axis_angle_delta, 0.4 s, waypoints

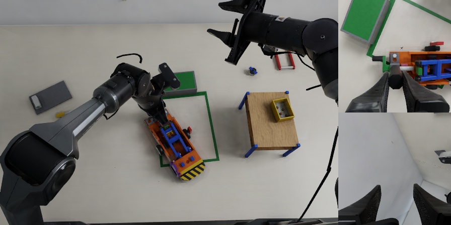R 440 -118 361, 61 67 -42, -78 41 -48, 54. L 353 30 100, 14 -21 -97, -85 -52 -2, 22. Camera 3 3 850, 41 -1 -91, -2 -100 0

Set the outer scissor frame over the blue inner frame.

right position: 0.0 0.0 0.0; rotation: -0.37 0.92 -0.10 0.1; gripper: 5.4
left position: 0.1 -3.3 0.1; rotation: -0.03 0.03 -1.00 17.0; gripper: 0.0
